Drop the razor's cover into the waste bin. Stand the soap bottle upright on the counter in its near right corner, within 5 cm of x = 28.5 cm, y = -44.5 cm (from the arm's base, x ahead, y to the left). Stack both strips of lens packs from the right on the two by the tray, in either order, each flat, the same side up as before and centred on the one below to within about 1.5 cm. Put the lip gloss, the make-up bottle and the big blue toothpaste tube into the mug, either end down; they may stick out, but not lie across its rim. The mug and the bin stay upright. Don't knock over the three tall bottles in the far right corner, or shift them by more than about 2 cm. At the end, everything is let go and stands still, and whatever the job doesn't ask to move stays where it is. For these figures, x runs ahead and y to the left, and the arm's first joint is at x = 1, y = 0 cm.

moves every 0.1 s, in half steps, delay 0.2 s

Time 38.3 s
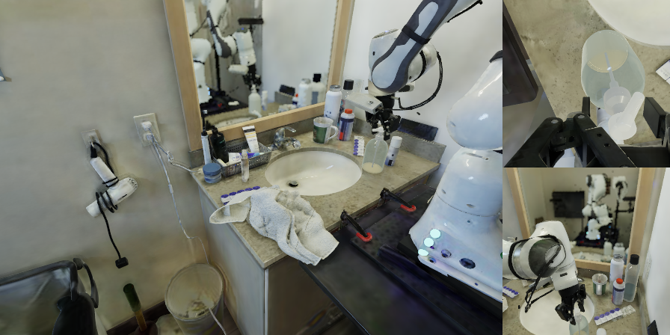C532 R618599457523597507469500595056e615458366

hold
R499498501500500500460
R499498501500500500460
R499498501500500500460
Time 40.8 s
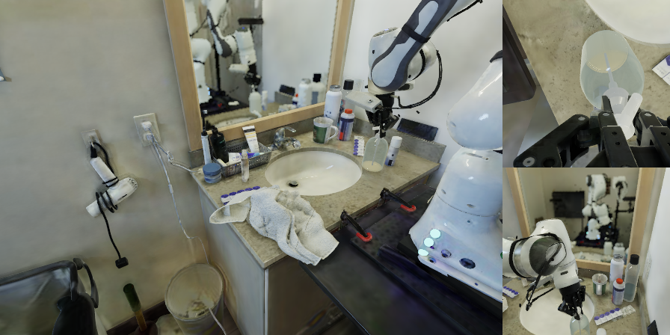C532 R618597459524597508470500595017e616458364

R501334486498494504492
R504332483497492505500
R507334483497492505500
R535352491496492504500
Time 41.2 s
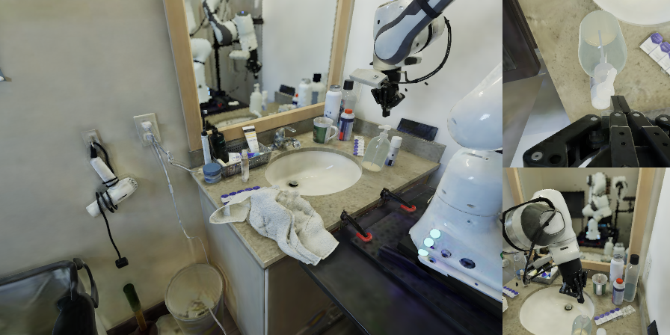C532 R620576460525596509470499595001e622457352

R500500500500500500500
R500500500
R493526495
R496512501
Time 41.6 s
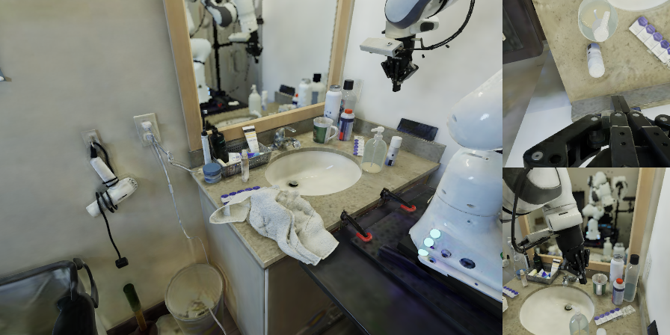C532 R623558461524596511469497595001e627458341

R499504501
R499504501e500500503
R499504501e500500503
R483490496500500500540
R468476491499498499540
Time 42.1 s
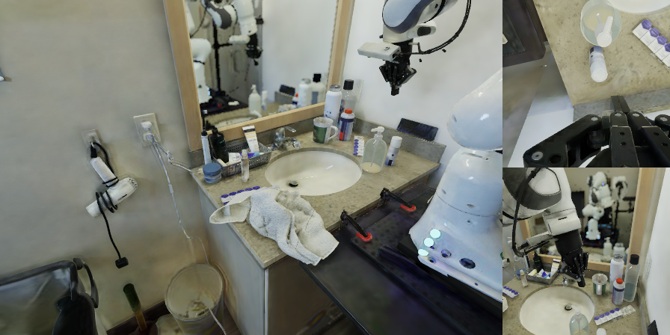C532 R622560460525596510469499595001e626458342

R464506489499498499540
R467540487497500500540
R474572483496500498533
R482596486496500498524
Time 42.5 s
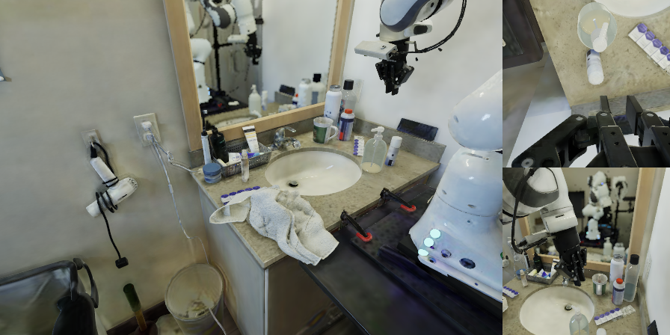C532 R619559460525596510469498595027e626458342

R485608492497500500515
R489612497499498499505
R497588500
R501588501
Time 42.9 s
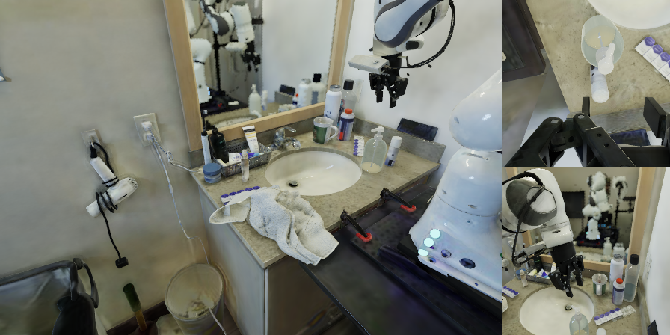C532 R615571458524597508469499595056e624458346

R505586503
R507576502
R510572502
R511564503
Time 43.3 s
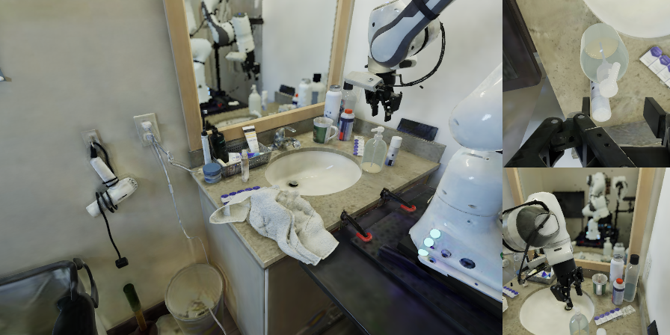C532 R615582458525597508469500595056e621457354

R511548503
R511544501
R511542501
R510542499
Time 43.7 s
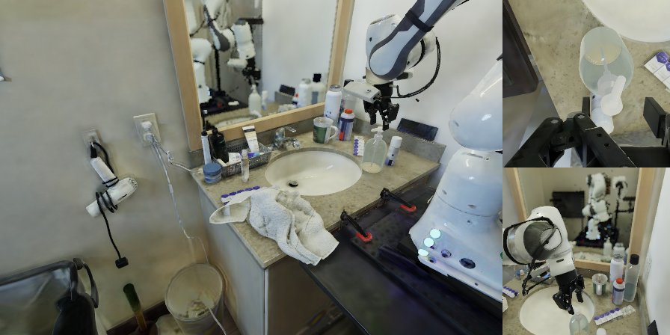C532 R615590458525597508469500595056e618457360

R510534499
R509532498
R509530498
R509530498
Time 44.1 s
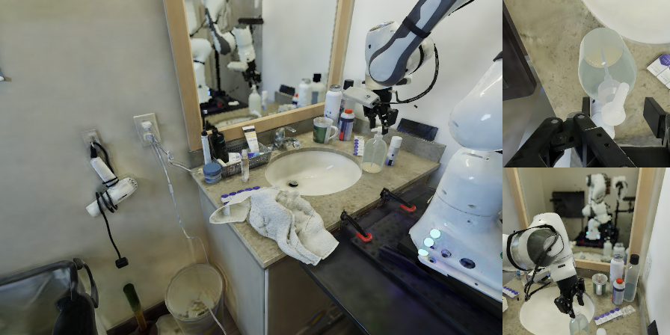C532 R616594459525596508469500595056e616457363

R509532498
R509532498
R509528498
R507522496
